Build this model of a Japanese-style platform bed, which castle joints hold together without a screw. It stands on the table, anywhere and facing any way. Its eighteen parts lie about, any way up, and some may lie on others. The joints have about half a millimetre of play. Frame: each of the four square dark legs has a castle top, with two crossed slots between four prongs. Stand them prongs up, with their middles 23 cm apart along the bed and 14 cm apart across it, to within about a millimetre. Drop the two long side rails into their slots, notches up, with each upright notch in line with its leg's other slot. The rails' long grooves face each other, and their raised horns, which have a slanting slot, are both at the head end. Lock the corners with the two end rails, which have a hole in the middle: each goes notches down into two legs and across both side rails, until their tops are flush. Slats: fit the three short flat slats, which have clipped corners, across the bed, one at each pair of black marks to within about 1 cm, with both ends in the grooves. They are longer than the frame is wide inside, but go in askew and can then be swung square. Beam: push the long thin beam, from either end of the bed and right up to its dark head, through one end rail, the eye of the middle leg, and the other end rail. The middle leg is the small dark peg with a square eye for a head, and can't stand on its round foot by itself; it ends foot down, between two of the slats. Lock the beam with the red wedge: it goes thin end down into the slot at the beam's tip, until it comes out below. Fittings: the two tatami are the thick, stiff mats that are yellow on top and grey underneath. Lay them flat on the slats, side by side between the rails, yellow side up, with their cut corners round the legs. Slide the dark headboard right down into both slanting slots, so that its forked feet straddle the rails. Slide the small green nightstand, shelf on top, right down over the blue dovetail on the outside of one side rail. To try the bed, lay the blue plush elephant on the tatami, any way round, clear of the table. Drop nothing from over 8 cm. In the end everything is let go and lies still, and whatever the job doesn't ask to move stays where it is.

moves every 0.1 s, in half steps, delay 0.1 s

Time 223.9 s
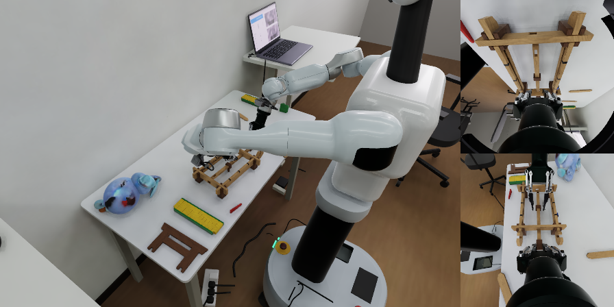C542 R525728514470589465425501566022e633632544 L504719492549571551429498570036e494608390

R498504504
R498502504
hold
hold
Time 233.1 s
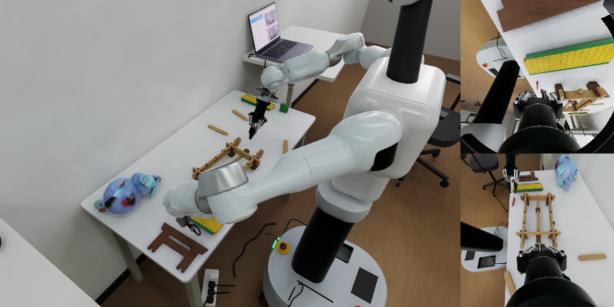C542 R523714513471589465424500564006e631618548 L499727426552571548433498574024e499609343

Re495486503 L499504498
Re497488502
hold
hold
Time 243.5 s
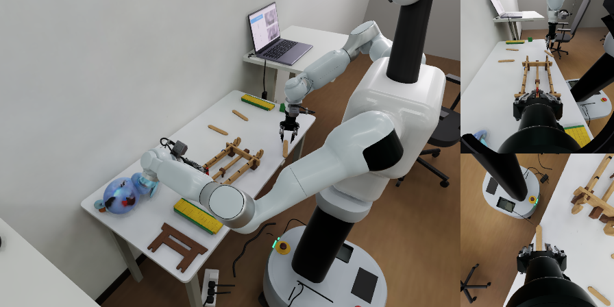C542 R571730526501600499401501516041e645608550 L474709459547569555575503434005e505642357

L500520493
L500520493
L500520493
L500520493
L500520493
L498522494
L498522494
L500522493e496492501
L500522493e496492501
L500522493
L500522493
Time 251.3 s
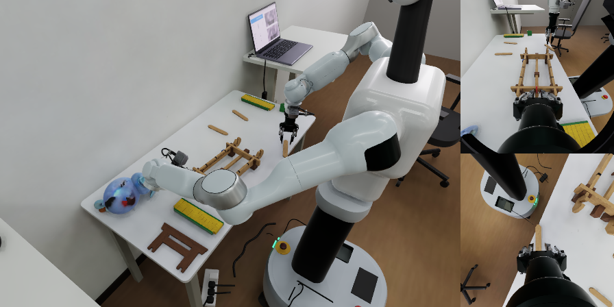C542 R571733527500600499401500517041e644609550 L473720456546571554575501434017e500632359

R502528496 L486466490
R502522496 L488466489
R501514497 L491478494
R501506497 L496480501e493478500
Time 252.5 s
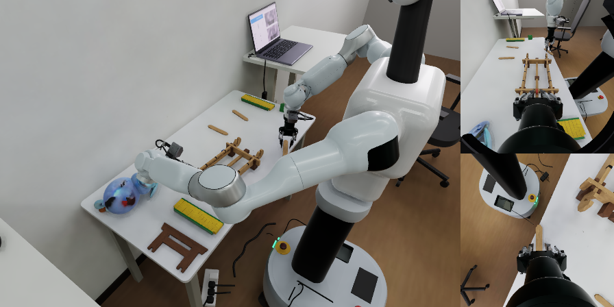C542 R571738526501600499401501517041e641611550 L471708453546571554575501434017e499625355

R499500498500500500460 L500496500e495488503
R499500498500500500470
R500500500500500500478
R500500500500500500478
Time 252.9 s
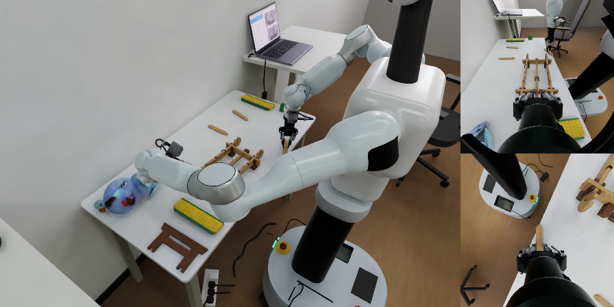C542 R571738526501600499401501517023e641611550 L471708453546571554575501434017e498624355

R500500500500502500478
hold
hold
hold
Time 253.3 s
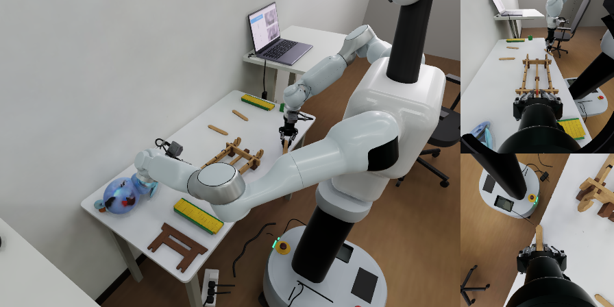C542 R571738526501600499401501517023e641611550 L471707454546570554575501434017e498624355

hold
R495472496498500501490 L524492518508506494523
R490444492495500503490 L548484533518510488523
R486444497496502505490 L547490531515508487516
R476454492488506511490 L547492526515508487500
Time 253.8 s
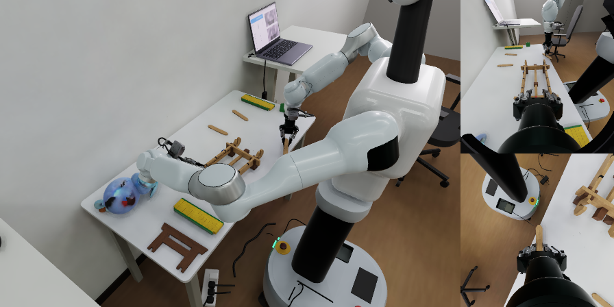C542 R570733524500600497401500517023e643609550 L476705458552564557572503431037e498626356

R468458478480508516490 L554482534523510487500
R469462487483508514490 L552488530520508487500
R469462482481508515490 L554486526522508485500
R458456473475508520490 L559480530526508485500e507524510
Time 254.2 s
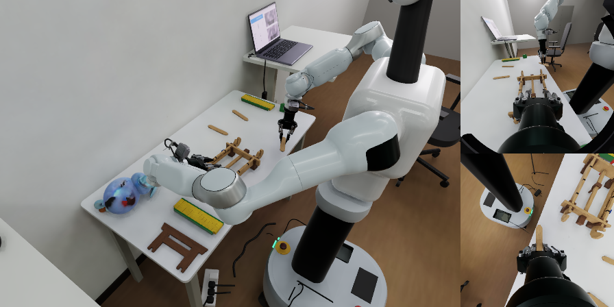C542 R565725519490598484402494521023e649608550 L486702463560550562568507427039e500630357

R469468487483508514490 L543488521519506489500e504514507
R471470488482510512490 L544490519519506489500
R461462474475510517490 L549482523527506487500
R472472487482508512490 L537492516519504489500
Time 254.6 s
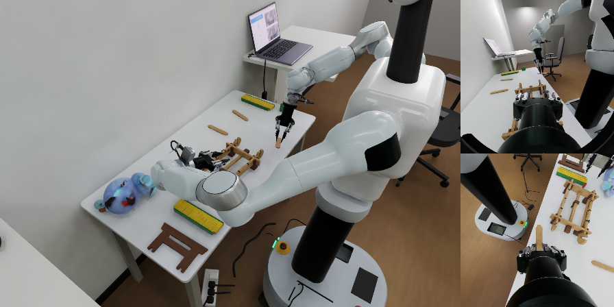C542 R557718513478593469405487528023e653608549 L496698469567534566566515426039e501634358

R474472486482506512490e518512495 L537502523513502494500
R462462475475508517490 L546498536514502496500
R473472485482508512490 L543500529511502495500
R476476485482508512490 L522498512
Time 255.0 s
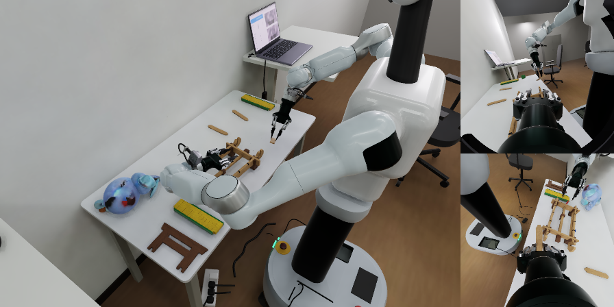C542 R550711508468584457408482534023e656609548 L504697474569524568565520427039e503638360

R461462474475510517490
R473474485483508511490
R472474483482506512490
R461462474473508518490
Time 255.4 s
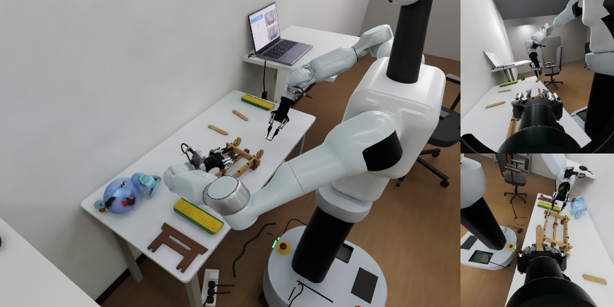C542 R544704503457574447412479541023e657611548 L505697474570523568565520427039e503639360

R473474485482506512490
R472484480482506512490 Le506510501
R457478469473508518490 Le506510501
R453488462469510518490
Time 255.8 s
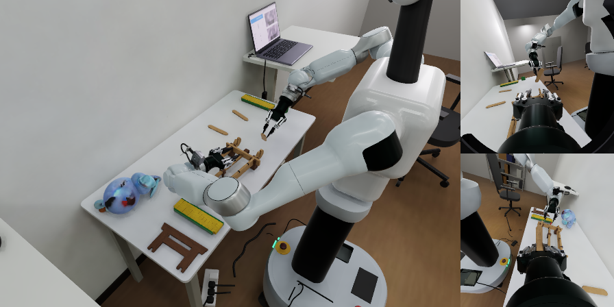C542 R536698498447558439417476549023e657613548 L505697474569522568565520427039e503640359

R454496461469510518490e477550494
R455502458469508518490e473558492
R454504456467510520490
R474510472481506511490
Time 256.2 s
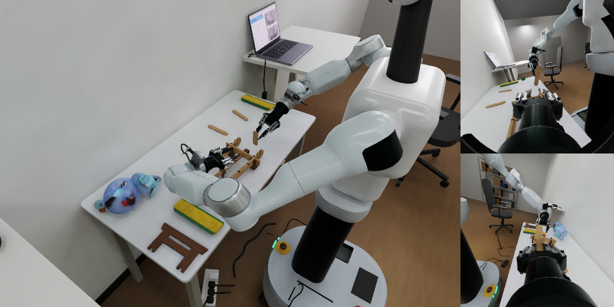C542 R527694491436538433423475559023e653620547 L505697474569522568565520427039e504640359

R478510474484504508490
R468498478480504513490
R469504472479504512490
R482508481489502505490e491540487
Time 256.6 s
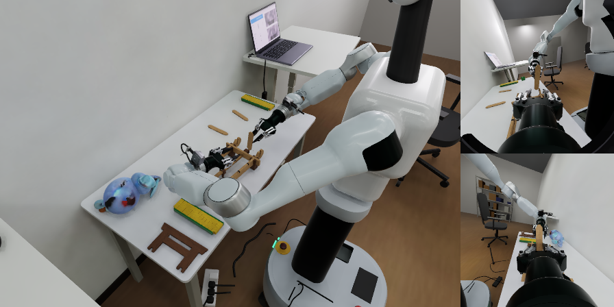C542 R520694485430519431429478567023e647629545 L505697474570522568565520427039e504641359

R486504486491502504490e497538485
R485500488490504507490
R487504485490504507490
R487502487492502506490
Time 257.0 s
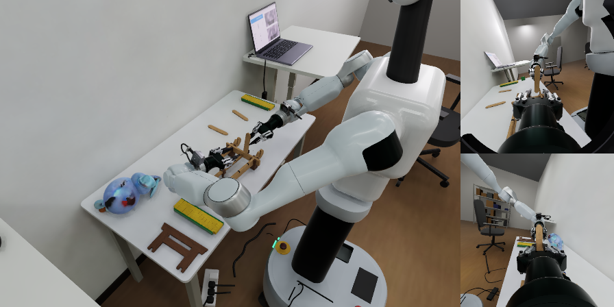C542 R517694482428511432431480570023e645636543 L505697474570522568565520427039e504641359

R486500490492502506490
R486500490492502506490e499538481
R488502489493502504490e504542478
R492504491494502502490
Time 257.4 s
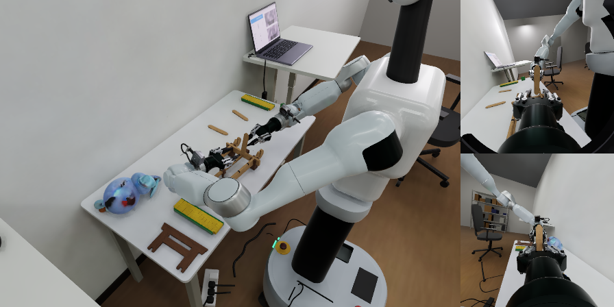C542 R514694480426504432433481572023e644640541 L505697474570522568565520427039e504641359

R498506494
hold
hold
hold
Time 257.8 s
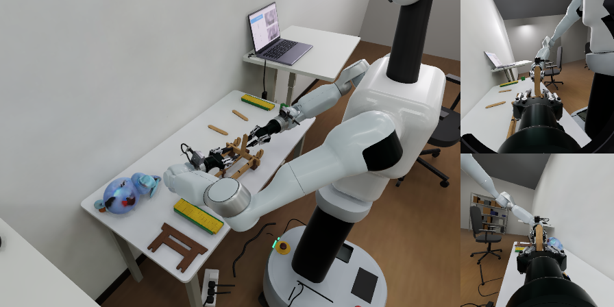C542 R514694479426503433434482573023e644643539 L505697474570522568565520427039e504641360

L513506513
L523508523
L526506521
L520506515
L514506514
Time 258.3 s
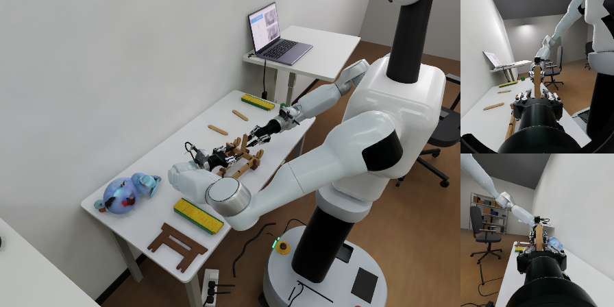C542 R514695480426503433433482573023e644643539 L509698478570522568565520427039e504642361

L516506513
L512504511
L510504508
L508504509e508514504
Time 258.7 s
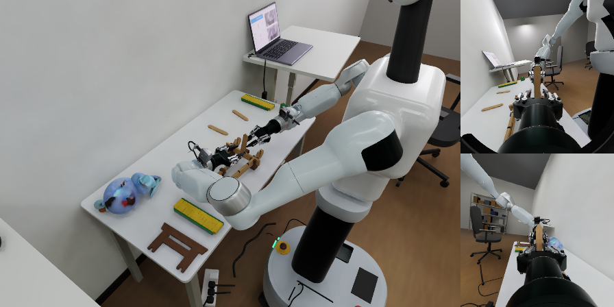C542 R514695480426503433434482573023e644643539 L511699480570522568565520427039e504642361

L511504509e508516504
L509502511
L504500507
hold
